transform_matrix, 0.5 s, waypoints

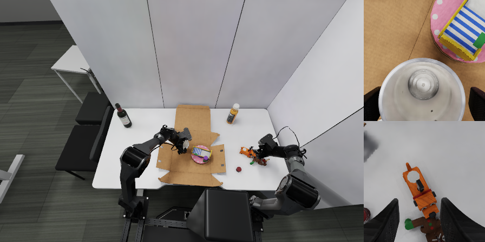R 303 -371 142, 44 31 -84, 57 -82 0, 41. L 344 65 82, 11 -34 -93, -94 -33 1, 87. Camera -83 47 1022, 55 3 -84, 3 -100 -1
right matrix: 0.691 0.572 0.442 0.303 0.483 -0.820 0.306 -0.371 0.537 0.002 -0.843 0.142; gripper: 0.041
left matrix: 0.315 -0.943 0.108 0.344 -0.879 -0.333 -0.342 0.065 0.359 0.013 -0.933 0.082; gripper: 0.087

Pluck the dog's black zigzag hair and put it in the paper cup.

right matrix: 0.691 0.581 0.430 0.318 0.492 -0.814 0.310 -0.360 0.530 -0.003 -0.848 0.112
left matrix: 0.314 -0.942 0.116 0.344 -0.877 -0.335 -0.345 0.069 0.364 0.007 -0.931 0.143; gripper: 0.088
